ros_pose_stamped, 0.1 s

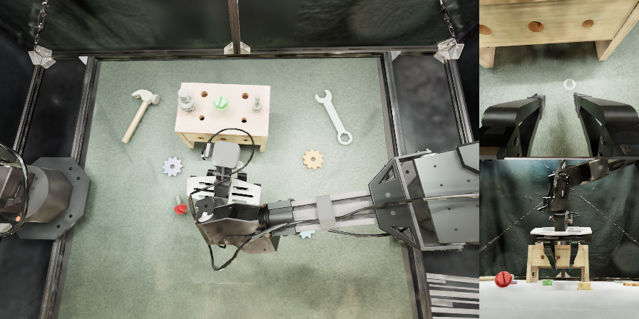R 62 7 48, 59 -5 -80, -11 -99 -1, 31. L 0 335 260, -1 -20 -98, 100 -1 -1, 49. Camera -58 -45 645, 25 5 -97, 2 -100 -5
right_pose: {position: {x: 0.0619, y: 0.0070, z: 0.0484}, orientation: {x: 0.948, y: -0.054, z: 0.314, w: 0.010}}
right_gripper: {position: 0.0313}
left_pose: {position: {x: -0.0004, y: 0.3351, z: 0.2602}, orientation: {x: 0.706, y: 0.701, z: -0.074, w: 0.067}}
left_gripper: {position: 0.0489}

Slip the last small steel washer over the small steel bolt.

right_pose: {position: {x: 0.0929, y: -0.0139, z: 0.0369}, orientation: {x: 0.948, y: -0.064, z: 0.313, w: 0.010}}
right_gripper: {position: 0.0314}
left_pose: {position: {x: -0.0006, y: 0.3354, z: 0.2601}, orientation: {x: 0.706, y: 0.701, z: -0.074, w: 0.067}}
left_gripper: {position: 0.0494}
